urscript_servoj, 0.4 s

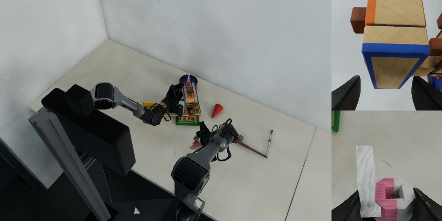R joints -5 77 -49 32 69 17, 229 -210 166, 6 48 -87, -57 -70 -43, 49. L joints -51 120 -64 -51 -65 119, 438 0 194, 99 -11 1, 1 1 -100, 53. Camera -346 -411 1176, 51 33 -79, 53 -85 -1
servoj([-0.0946, 1.3477, -0.8609, 0.5634, 1.2016, 0.2927]) # right
rq_move(128) # right
servoj([-0.8851, 2.1030, -1.1137, -0.8978, -1.1270, 2.0761]) # left
rq_move(117) # left

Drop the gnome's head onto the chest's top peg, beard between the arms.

rq_move(238) # right
servoj([-0.8836, 2.1061, -1.1175, -0.8792, -1.1169, 2.0704]) # left
rq_move(161) # left
